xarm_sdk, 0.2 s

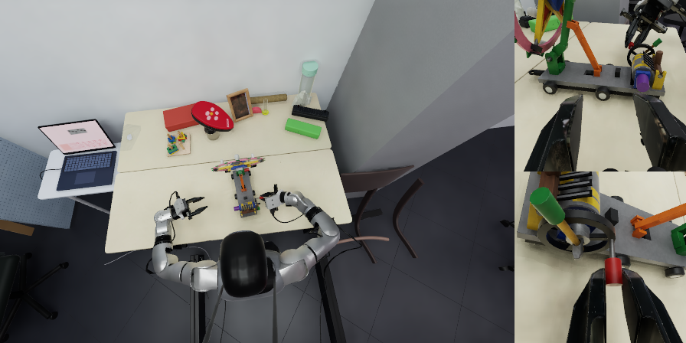R 292 -72 63, 23 81 -54, 86 9 50, 11. L 276 184 121, 33 -93 -15, -94 -33 1, 38. Camera 45 -41 994, 38 -2 -93, -9 -100 -2
right.set_servo_cartesian([292.0, -72.2, 62.9, 137.5, -42.5, 127.9])
right.set_gripper_position(116)
left.set_servo_cartesian([275.8, 184.1, 121.4, 177.5, -81.5, -68.1])
left.set_gripper_position(391)

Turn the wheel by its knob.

right.set_servo_cartesian([291.8, -71.3, 61.2, 137.6, -42.4, 128.1])
right.set_gripper_position(0)
left.set_servo_cartesian([275.7, 184.0, 121.2, 177.3, -81.5, -68.0])
left.set_gripper_position(396)
